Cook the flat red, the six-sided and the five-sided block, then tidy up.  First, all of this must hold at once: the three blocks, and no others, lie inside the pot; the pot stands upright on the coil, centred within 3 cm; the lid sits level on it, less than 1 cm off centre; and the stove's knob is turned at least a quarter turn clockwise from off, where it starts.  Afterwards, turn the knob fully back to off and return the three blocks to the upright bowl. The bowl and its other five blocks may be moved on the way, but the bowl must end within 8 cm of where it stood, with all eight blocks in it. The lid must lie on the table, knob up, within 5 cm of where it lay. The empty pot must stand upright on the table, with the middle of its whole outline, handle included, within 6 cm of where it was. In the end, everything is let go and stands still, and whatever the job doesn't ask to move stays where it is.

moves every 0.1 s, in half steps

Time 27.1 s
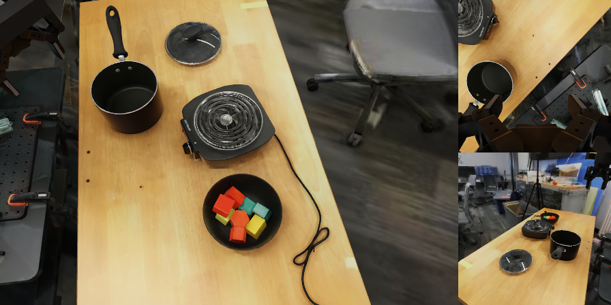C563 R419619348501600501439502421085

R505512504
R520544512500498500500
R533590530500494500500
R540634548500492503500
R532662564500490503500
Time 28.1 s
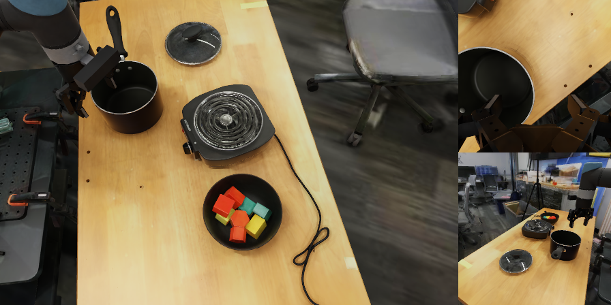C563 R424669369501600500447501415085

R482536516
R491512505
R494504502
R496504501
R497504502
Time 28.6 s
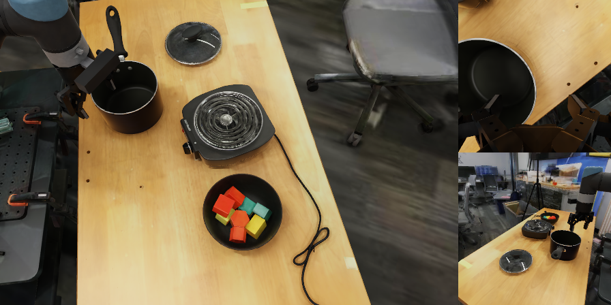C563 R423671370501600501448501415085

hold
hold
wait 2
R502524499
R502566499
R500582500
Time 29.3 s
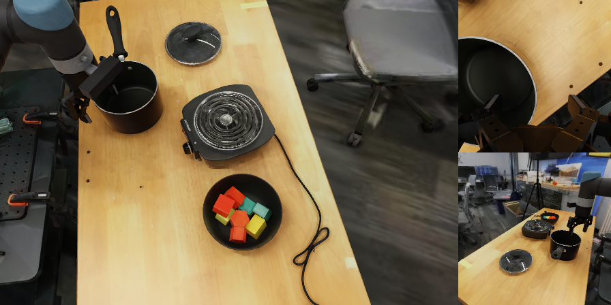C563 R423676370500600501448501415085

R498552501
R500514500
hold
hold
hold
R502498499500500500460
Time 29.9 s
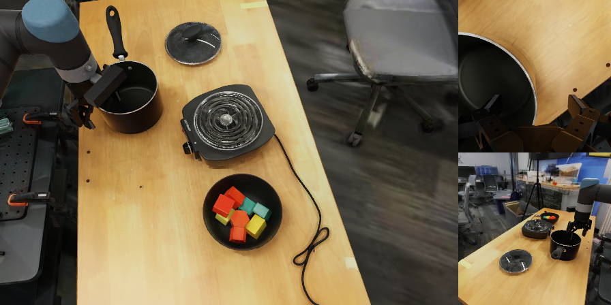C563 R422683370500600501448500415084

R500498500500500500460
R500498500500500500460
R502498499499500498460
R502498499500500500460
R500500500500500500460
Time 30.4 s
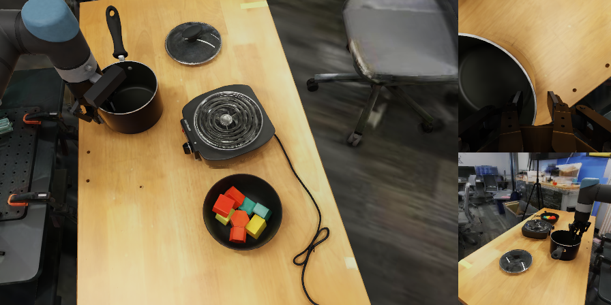C563 R422683370500600500448500415033

R500500500500500500466
R500500500499500498482
hold
hold
hold
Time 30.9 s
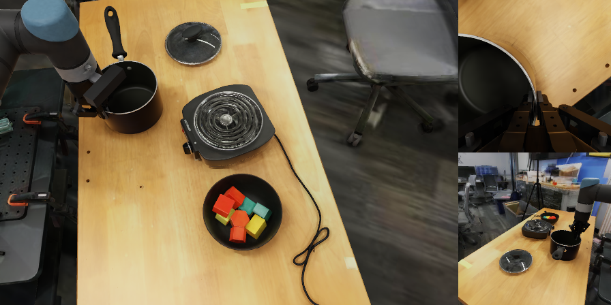C563 R422683370500600500448500415004

hold
R506488505500504500496
R523456513500510500496
R538414523500520500496
R545382528500526500496
R536380530500526500496
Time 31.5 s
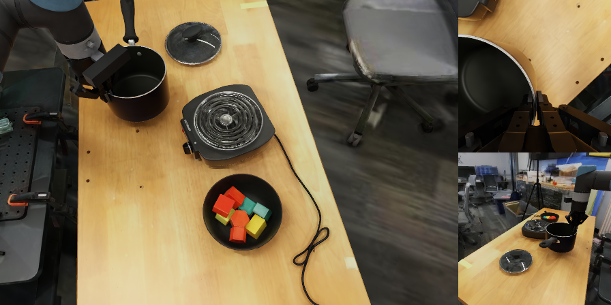C563 R428667374500600500437500422004

R523410523500518500496
R510456513500508500496
R505486504
R503496500
R503496500
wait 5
R522494496500506500496
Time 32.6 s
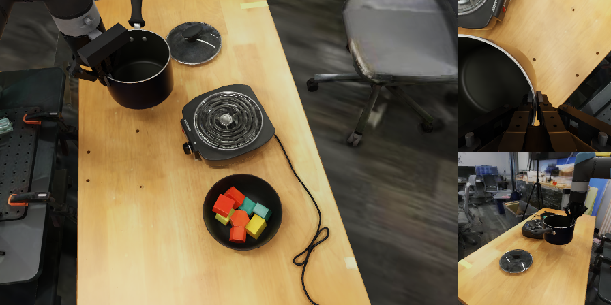C563 R431659376500600500433500426004

R576486481500520500496
R646478460500536500496
R697482438500550500496
R708494425500554500496
R683508426500550500496
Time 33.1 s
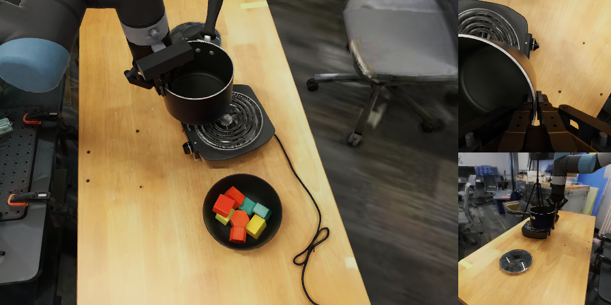C563 R462655367500600500415500447004

R622512446500534500496
R555510473500516500496
R513506490
R499504496
R500504497
R500504497
R500504497
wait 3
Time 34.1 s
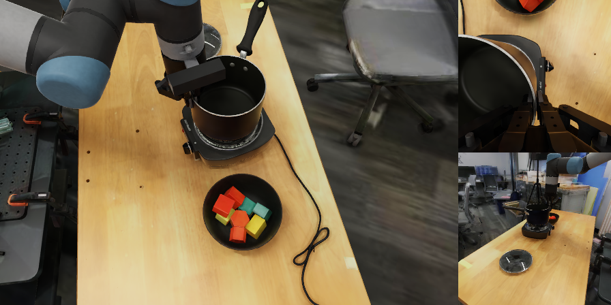C563 R478656360500600500408500460004

hold
R500514500
R500534500
R500542500
R498526501
R498508501
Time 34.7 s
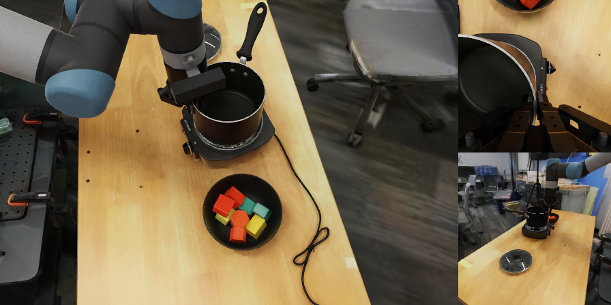C563 R478662360501600500408500460004

R497502500
hold
hold
hold
R500500500501500502540
R500500500500500500540
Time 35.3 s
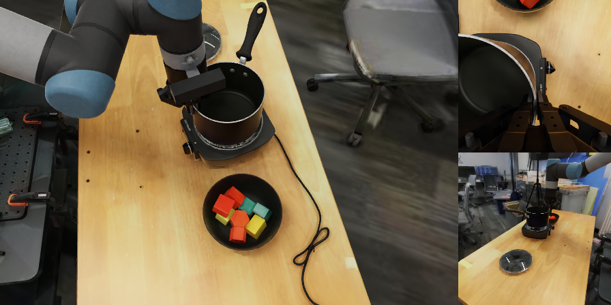C563 R478662360500600500408500460010

R500500500500500500540
R500500500500500500527
R500498500500500500514
hold
hold
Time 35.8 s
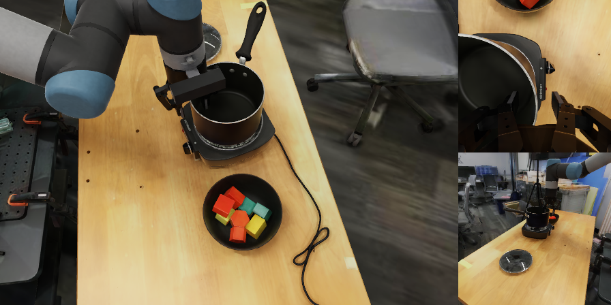C563 R478662360500600500408500460044

hold
hold
R505484494501508502500
R516450478501526504500
R524406456501548507500
R524376443501562507500
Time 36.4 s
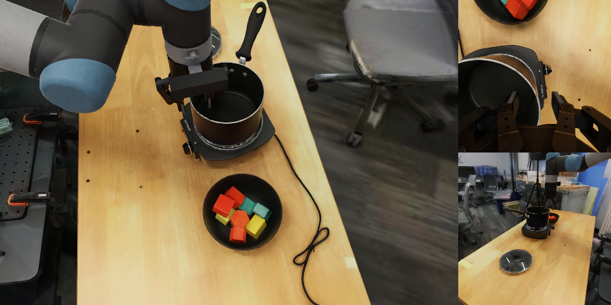C563 R480651355497600501402497479044

R515376445501560507500
R508408461499544506500
R501456482500520503500
R501486494
hold
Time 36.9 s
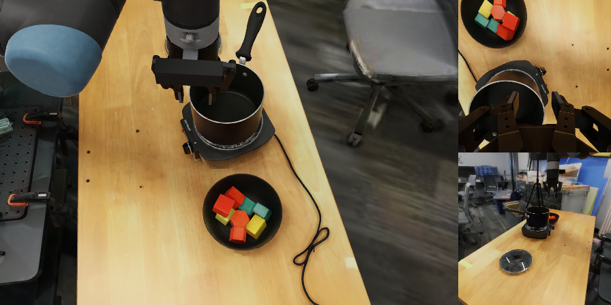C563 R482637349494600502400494502044

hold
hold
hold
R512524480501508502500
R543584431500526503500
R570662372499548506500
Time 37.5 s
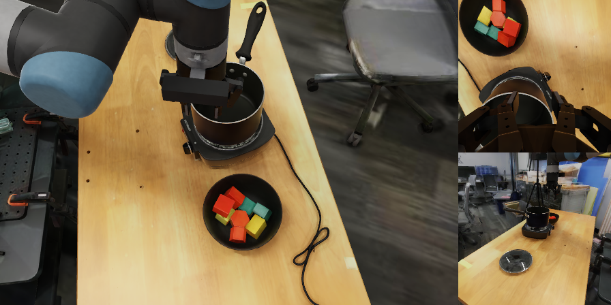C563 R486646341493600502401493512044

R575712336499560508500
R552716338500560510500
R526660384501542507500
R508580445501520504500
R500524487
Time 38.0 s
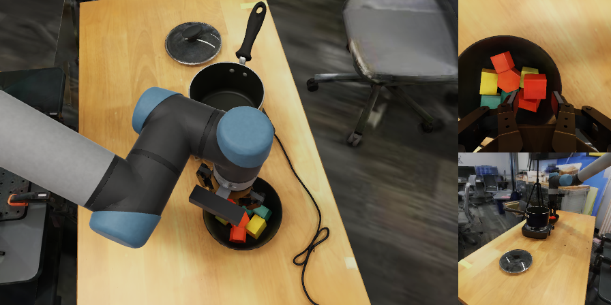C563 R495679315490599505411489544044

R498506501
R498506501
R498506501
R500506500
R500504500
hold
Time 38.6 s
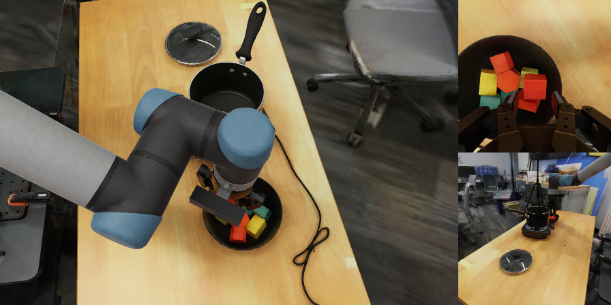C563 R495680315489599505411488544044

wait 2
R497514500492500503500
R497524500485500504500
R497526500484500505500
R497520500488500504500
R497516500492500503500
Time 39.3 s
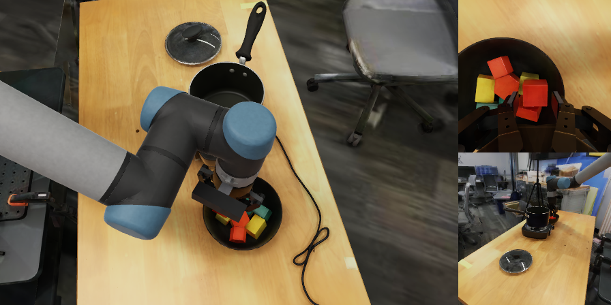C563 R495684315486599497411489545044

R498514501
R498514501
R498514501
R498512501
R498510501
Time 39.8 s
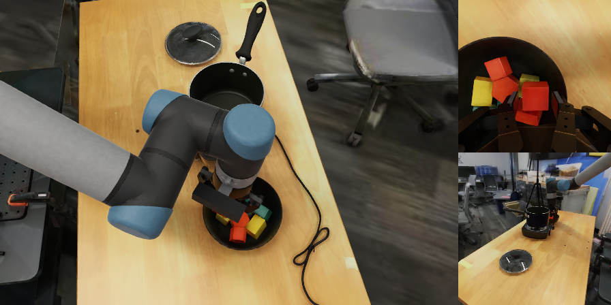C563 R494687315486599495411490545044

R498508501
R498506501
hold
hold
hold
R500502500500500500460
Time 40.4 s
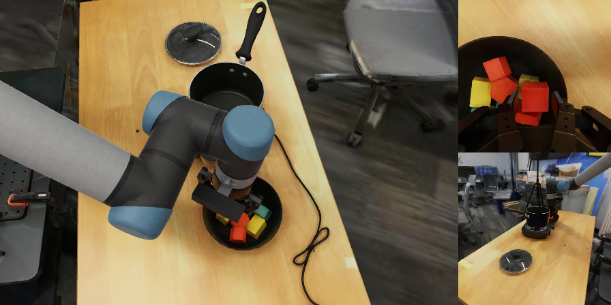C563 R494688315486599495411490545043

R500500500500500500460
R500500500500500500460
R500498500500500500466
R501488502500500500466
R501480502500500500466
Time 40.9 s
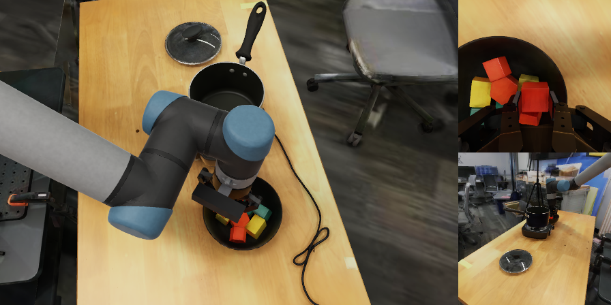C563 R494688315486599495411489545034

R504472502
R506470501
R507466499
R506466501
R506474501
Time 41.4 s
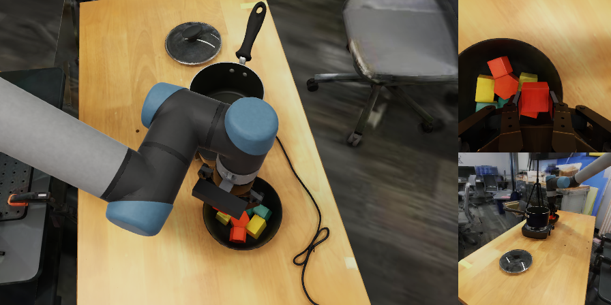C563 R495682315485599496411489545034

R506482501
R504488499
R503490500
R503490500
R503490500
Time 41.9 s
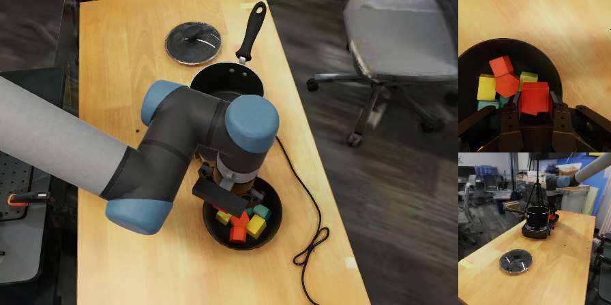C563 R495681315486599496411489545034

R503494500
R501496502
hold
hold
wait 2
R502442544505486496490
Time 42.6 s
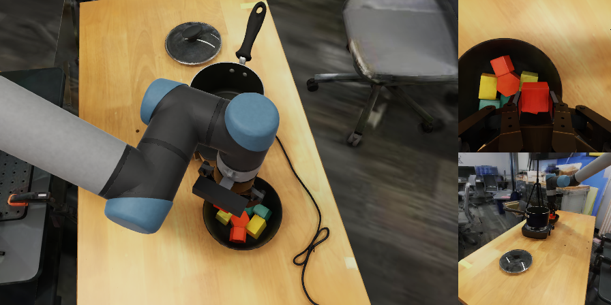C563 R495681315486599495411490545034

R492314643514456489490
R492330630513460490490
R463282671516450485490
R449322643514458489490
R457352617511466489490
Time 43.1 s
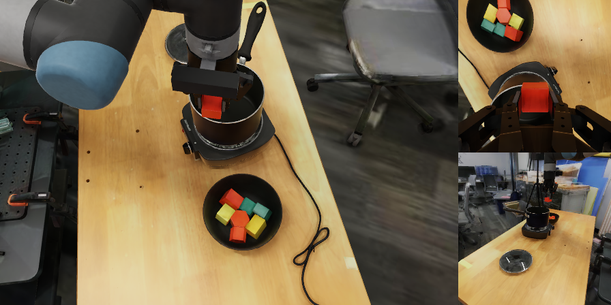C563 R488637349496600504401495511034

R488462530503490498490
hold
hold
hold
hold
R510526513502498499490
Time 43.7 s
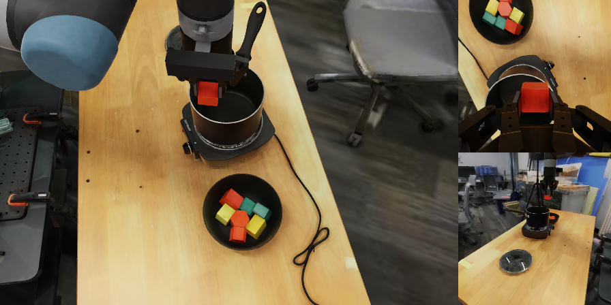C563 R488635351496600504400496508034

R528586546503490498490
R543656588506482495490
R541702618509476495490
R524696618509478495490
R507642588506484498490
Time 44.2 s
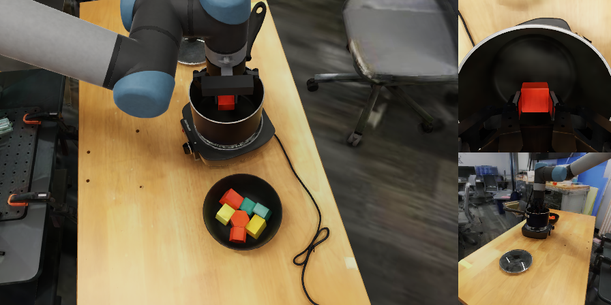C563 R495669372499600509400500494034

R498568542502492499490
R497520512
R497506502
R498504501
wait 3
R498502501500500500514
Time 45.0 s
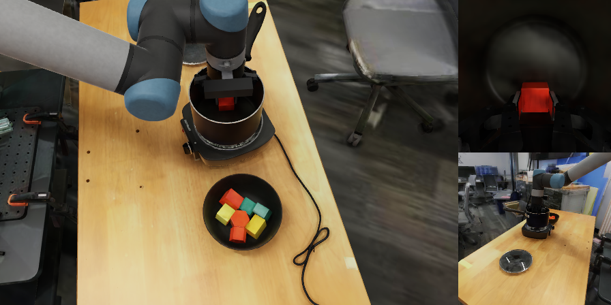C563 R495675375500600510400500492034

R500502500500500500510
R500500500500500500510
R500500500500500500506
hold
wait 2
R506478485500498500500
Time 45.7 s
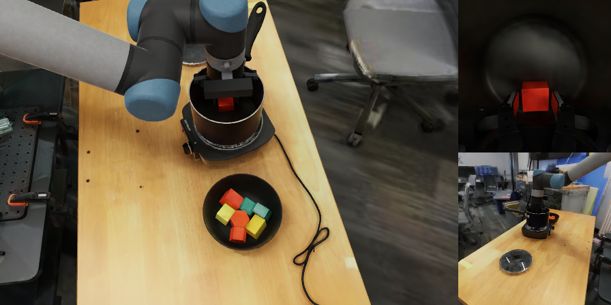C563 R495675375499600510400500492044

R520428444500490500500
R527366395500482500500
R523324363500476500500
R507324368499478498500
R498372406499484498500
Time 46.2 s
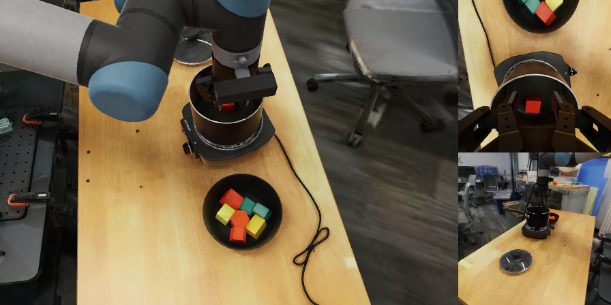C563 R499645352497600509403499478044

R496436455499492498500
R499480486
R500492497
R500492497
R500492497
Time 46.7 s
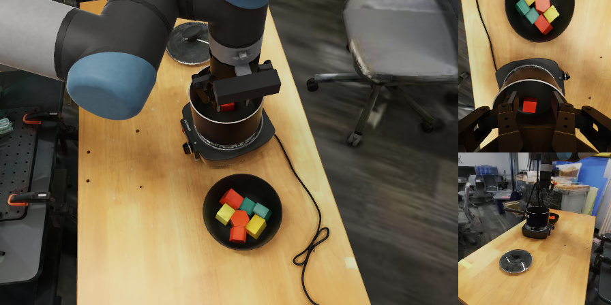C563 R498640348497600509403500475044

R500496497
hold
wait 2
R507518482
R523568434496492498500
R536634376492484496500
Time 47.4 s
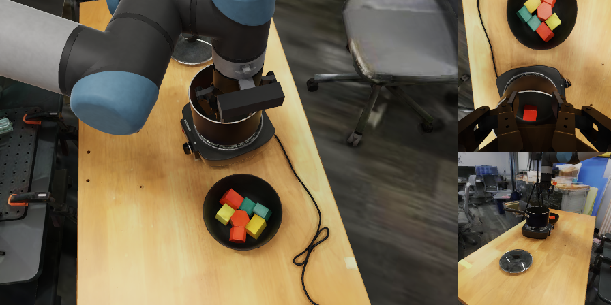C563 R501647341499600507404501473044

R534684335489478496500
R516698325490478497500
R498678344492482499500
R489626395493488501500
R490564455496494501500
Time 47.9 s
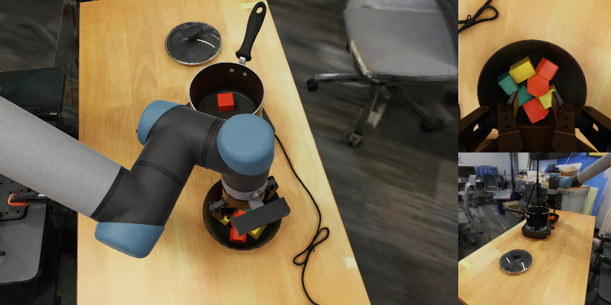C563 R504681309501600500409501460044

R495524491
R497512502
R497510502
R497510502
R497510502
R498506501
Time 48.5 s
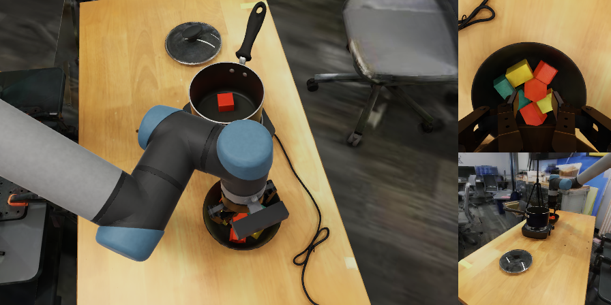C563 R503683308500600500409500459044

R498504501
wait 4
R500510500
R500518500500502500500
R502524499
R502524499
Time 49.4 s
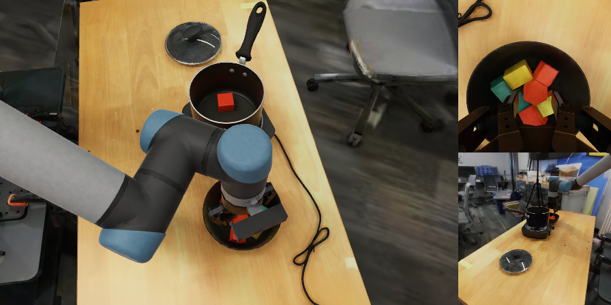C563 R503686308500600500408500460044

R499522498501502502500
R499520498
R499516498
R502512499
R500510500
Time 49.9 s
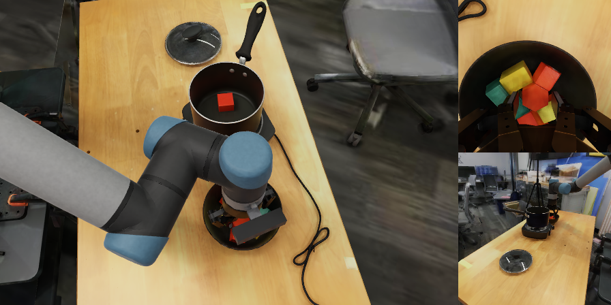C563 R503690308499600500408500460044

R500510500
R500510500
R500508500
R500504500
hold
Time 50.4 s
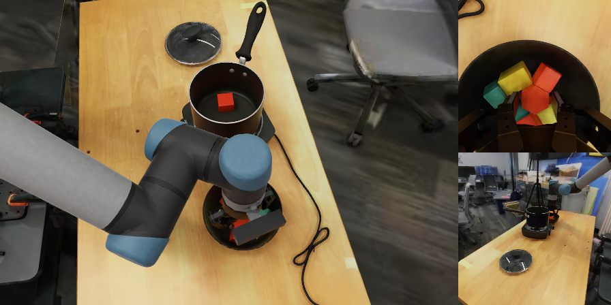C563 R503692308499600500408500460044

hold
hold
R500500500500502500460
R500500500500500500460
R500500500500500500460
R500500500500500500466
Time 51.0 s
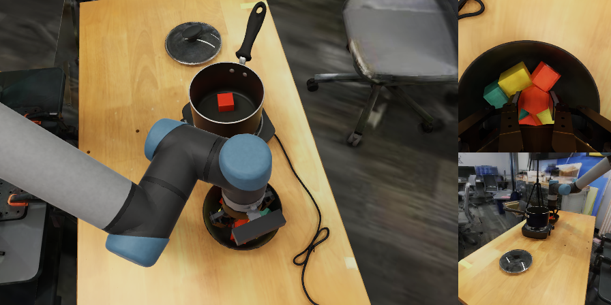C563 R503692308500600500408500461035

R500488500500500500466
R500478500500500500466
R500468500
R502464499
R503460498
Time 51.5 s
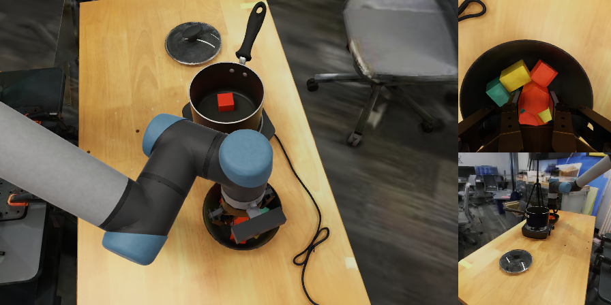C563 R502688308499600500408499461034

R503458498
R503456498
R503456498
R503468498
R503480498
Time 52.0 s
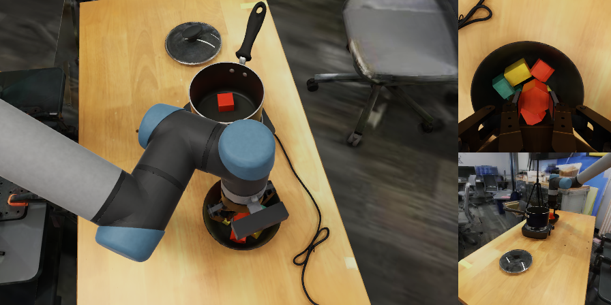C563 R502682308499600500408499461034

R503488498
R503488498
R503488498
R503492498
R502496499
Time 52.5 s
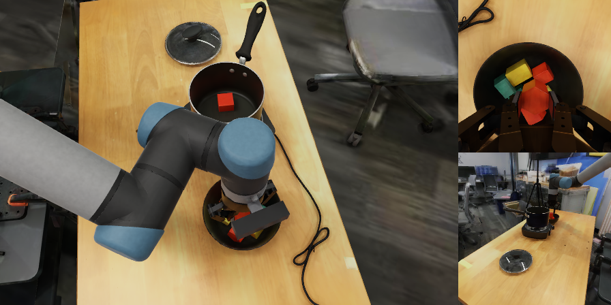C563 R503681308499600500408499461034

hold
hold
hold
hold
R505466529499490498490
R510384601496466498490
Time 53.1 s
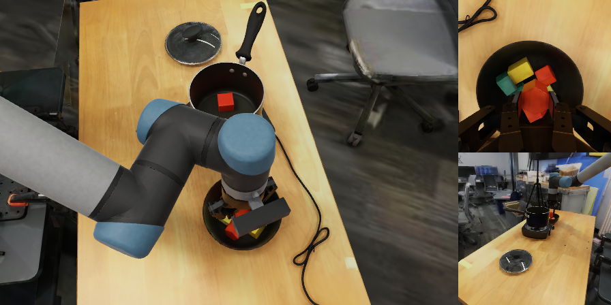C563 R503677311500600500410500457034

R500288690494438495490
R497334649495452496490
R469318666494446495490
R448316667492444496490
R452342644494452495490
